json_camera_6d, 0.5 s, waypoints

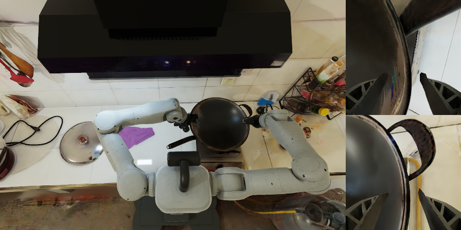R 454 40 1165, -21 6 98, 98 9 20, 52. L 119 67 1146, 46 36 81, -87 36 34, 56. Camera 1276, 1 -48 -87
{"right": {"position": [0.454, 0.040, 1.165], "rotation": [0.070, -0.994, 0.079, 0.975, 0.085, 0.204], "gripper": 0.052}, "left": {"position": [0.119, 0.067, 1.146], "rotation": [0.172, 0.862, -0.478, -0.870, 0.360, 0.336], "gripper": 0.056}}

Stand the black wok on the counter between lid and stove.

{"right": {"position": [0.450, 0.040, 1.183], "rotation": [0.072, -0.994, 0.079, 0.975, 0.087, 0.205], "gripper": 0.048}, "left": {"position": [0.127, 0.075, 1.163], "rotation": [0.174, 0.860, -0.481, -0.871, 0.362, 0.332], "gripper": 0.052}}
